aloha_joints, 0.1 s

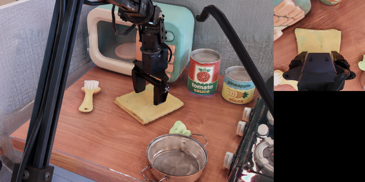R joints 8 36 -8 -1 60 32, 400 53 32, 0 -1 -100, -42 -91 1, 51. Camera -151 -194 431, 75 38 -55, 45 -89 0
[0.137, 0.621, -0.133, -0.016, 1.045, 0.558, 1.00]

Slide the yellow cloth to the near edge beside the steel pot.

[0.136, 0.638, -0.134, -0.015, 1.042, 0.562, 1.00]
